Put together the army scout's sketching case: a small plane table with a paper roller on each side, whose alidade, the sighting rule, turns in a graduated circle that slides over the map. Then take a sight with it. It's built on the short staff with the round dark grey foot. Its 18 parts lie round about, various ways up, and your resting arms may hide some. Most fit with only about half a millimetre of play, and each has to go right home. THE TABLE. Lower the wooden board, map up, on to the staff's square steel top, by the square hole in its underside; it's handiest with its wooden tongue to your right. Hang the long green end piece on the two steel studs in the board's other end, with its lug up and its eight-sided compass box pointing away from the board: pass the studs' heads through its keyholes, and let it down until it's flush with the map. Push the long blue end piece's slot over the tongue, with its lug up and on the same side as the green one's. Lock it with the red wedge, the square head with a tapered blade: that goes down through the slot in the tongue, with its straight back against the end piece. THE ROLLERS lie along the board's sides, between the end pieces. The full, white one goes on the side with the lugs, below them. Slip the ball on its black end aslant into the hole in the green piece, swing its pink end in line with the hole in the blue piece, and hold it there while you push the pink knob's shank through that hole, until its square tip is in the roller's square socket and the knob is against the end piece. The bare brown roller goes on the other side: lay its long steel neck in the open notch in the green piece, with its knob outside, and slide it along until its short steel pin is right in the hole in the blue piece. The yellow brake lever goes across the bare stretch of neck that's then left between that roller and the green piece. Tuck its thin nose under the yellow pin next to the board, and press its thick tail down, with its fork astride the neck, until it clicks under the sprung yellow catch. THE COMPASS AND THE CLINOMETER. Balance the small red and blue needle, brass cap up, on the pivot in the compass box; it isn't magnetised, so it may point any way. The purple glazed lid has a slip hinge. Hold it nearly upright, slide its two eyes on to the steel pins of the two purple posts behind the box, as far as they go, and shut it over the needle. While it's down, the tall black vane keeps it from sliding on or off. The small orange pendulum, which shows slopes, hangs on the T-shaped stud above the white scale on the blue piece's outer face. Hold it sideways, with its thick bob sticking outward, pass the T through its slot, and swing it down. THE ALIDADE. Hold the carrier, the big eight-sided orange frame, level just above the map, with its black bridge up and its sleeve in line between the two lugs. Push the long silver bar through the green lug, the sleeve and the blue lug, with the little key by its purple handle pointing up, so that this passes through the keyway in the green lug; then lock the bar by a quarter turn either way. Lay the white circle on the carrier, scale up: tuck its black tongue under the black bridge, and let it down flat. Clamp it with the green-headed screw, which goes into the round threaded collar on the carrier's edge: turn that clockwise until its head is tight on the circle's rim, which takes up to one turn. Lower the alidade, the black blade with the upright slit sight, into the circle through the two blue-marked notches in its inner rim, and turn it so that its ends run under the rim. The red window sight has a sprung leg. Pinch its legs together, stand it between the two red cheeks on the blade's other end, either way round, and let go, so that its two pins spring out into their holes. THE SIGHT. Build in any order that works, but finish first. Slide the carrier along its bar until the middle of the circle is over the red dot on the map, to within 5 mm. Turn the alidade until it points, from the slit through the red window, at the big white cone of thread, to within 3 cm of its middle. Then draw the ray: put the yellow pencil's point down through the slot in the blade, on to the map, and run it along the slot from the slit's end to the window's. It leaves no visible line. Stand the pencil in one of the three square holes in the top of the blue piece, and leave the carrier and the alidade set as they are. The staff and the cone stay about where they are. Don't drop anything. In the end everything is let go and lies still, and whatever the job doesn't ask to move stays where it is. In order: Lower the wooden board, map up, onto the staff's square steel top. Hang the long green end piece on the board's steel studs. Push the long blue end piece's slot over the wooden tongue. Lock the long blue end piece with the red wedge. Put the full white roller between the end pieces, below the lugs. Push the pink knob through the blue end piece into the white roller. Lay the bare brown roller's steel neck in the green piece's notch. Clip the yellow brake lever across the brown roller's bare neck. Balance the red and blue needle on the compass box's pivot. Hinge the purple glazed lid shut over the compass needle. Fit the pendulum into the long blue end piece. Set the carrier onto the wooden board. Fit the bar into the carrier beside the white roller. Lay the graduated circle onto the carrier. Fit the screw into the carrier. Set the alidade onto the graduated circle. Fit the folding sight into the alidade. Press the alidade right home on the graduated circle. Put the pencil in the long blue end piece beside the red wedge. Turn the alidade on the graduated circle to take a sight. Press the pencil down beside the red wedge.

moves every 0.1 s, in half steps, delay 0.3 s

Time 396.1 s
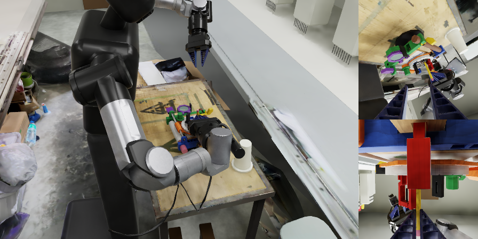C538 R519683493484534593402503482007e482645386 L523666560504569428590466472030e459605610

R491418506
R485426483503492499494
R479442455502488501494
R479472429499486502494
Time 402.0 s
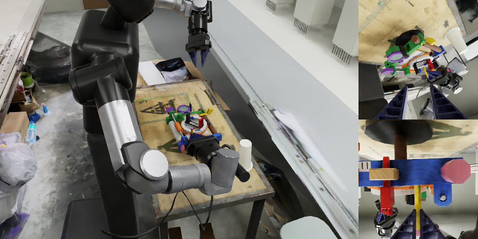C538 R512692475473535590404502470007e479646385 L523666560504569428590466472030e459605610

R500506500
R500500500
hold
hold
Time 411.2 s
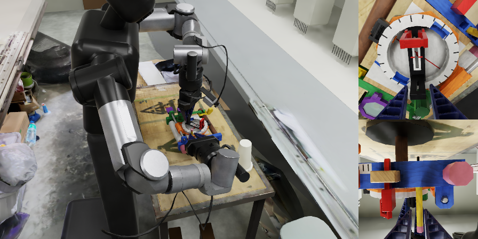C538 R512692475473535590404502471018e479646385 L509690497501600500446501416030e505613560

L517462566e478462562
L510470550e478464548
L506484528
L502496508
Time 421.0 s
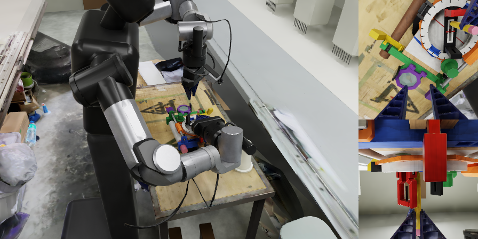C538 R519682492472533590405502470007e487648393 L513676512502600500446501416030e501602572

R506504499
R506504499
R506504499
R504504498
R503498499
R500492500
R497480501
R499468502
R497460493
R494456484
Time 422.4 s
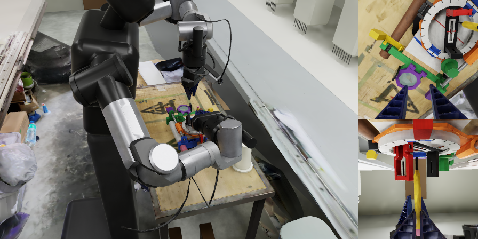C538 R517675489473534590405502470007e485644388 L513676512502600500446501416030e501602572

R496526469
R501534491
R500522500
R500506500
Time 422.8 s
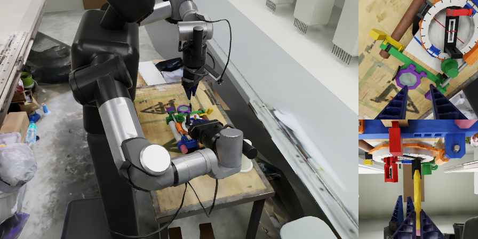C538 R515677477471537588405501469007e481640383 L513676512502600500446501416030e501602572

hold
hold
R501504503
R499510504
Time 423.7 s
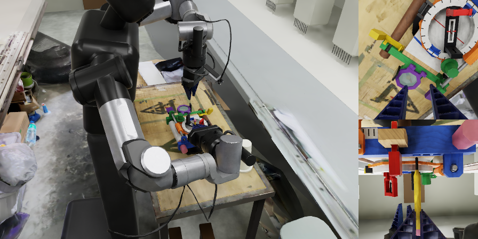C538 R515682477471537588405501469007e481643384 L513676512502600500446501416030e501602572

R500514500
R500512500
R500510500
R500510500
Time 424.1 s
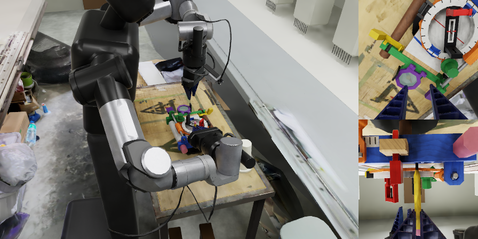C538 R515685477472537589405501469007e481644385 L513676512502600500446501416030e501602572

R500510500
R500510500
R500512500
R500514500
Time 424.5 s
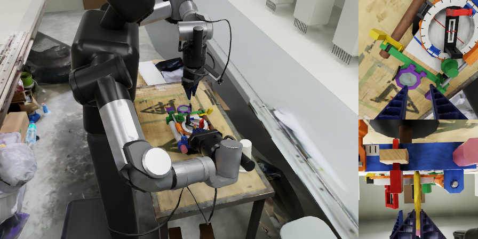C538 R515687477472537589405501469007e481645386 L513676512502600500446501416030e501602572

R500508500
R501510503
R502512501
R502508501
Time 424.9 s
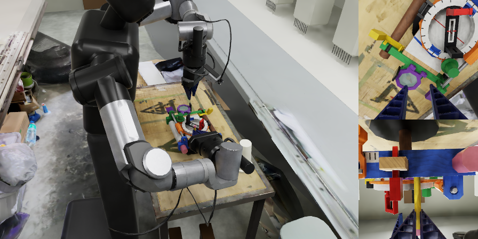C538 R515690477471537588405501469007e481646387 L513676512502600500446501416030e501602572

R502506501
R502506501
R502504501
hold
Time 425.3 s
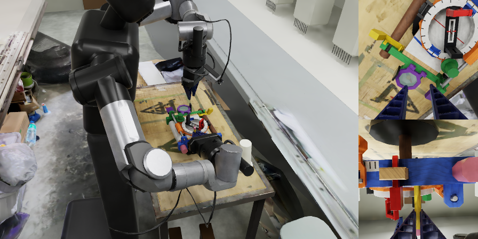C538 R515691477472537589405501469007e481647387 L513676512502600500446501416030e501602572

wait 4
R500500500500500500514
R500500500500500500512
R500500500500500500508
hold
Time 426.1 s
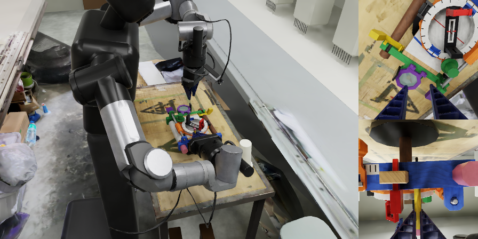C538 R515692477472537588405501469008e481647388 L513676512502600500446501416030e501602572

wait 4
R503496492
R506494483
R511488469
R515484462
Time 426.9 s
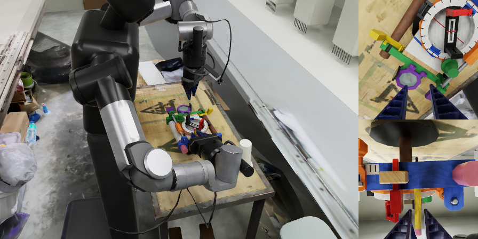C538 R515692477471537588405501469018e481646387 L513676512502600500446501416030e501602572

R516484460
R515484462
R510490478
R504496493
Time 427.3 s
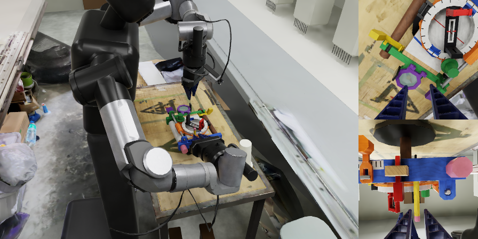C538 R516690471471537588405501469018e482645386 L513676512502600500446501416030e501602572

hold
hold
hold
hold
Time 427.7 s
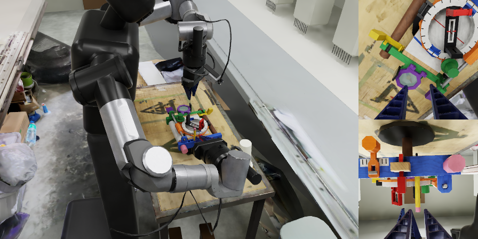C538 R518688467471537588405501469018e482643385 L513676512502600500446501416030e501602572

hold
hold
hold
hold
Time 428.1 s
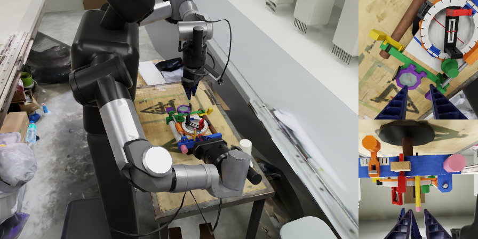C538 R518688467472537588405501469018e482643385 L513676512502600500446501416030e501602572

hold
hold
hold
hold
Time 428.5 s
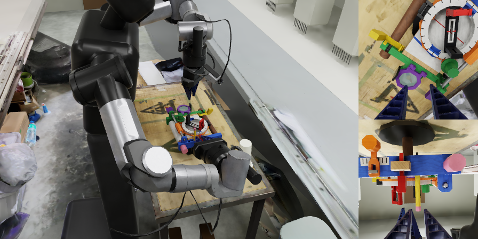C538 R518688467472537588405501469018e482643385 L513676512502600500446501416030e501602572

done
